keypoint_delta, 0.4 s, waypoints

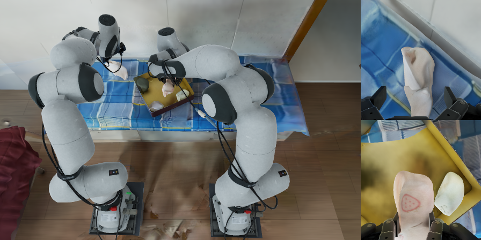R -67 955 740, -1 100 -2, 97 0 -24, 43. L -397 943 926, -21 94 27, 76 -1 64, 89. Camera 1238, -1 88 48, 100 1 0

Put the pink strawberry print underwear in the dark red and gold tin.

R488493498541500492463500515 L500502520489502498496498491
